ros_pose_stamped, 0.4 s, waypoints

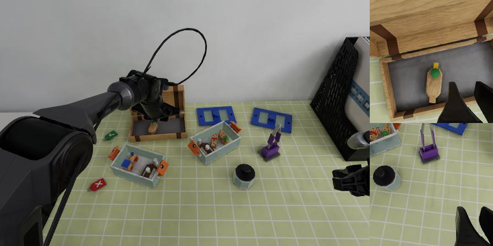R 225 -279 164, 57 5 -82, 9 -100 0, 21. L 488 138 73, 39 -5 -92, -16 -99 -1, 24. Camera 13 42 567, 67 2 -74, 0 -100 -3
right_pose: {position: {x: 0.2248, y: -0.2787, z: 0.1637}, orientation: {x: -0.952, y: -0.044, z: -0.301, w: 0.014}}
right_gripper: {position: 0.0210}
left_pose: {position: {x: 0.4876, y: 0.1381, z: 0.0732}, orientation: {x: 0.977, y: -0.078, z: 0.200, w: 0.009}}
left_gripper: {position: 0.0238}

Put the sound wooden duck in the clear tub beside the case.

right_pose: {position: {x: 0.2248, y: -0.2787, z: 0.1636}, orientation: {x: -0.953, y: -0.043, z: -0.301, w: 0.014}}
right_gripper: {position: 0.0212}
left_pose: {position: {x: 0.4993, y: 0.1697, z: 0.0739}, orientation: {x: 0.977, y: -0.069, z: 0.202, w: 0.012}}
left_gripper: {position: 0.0235}
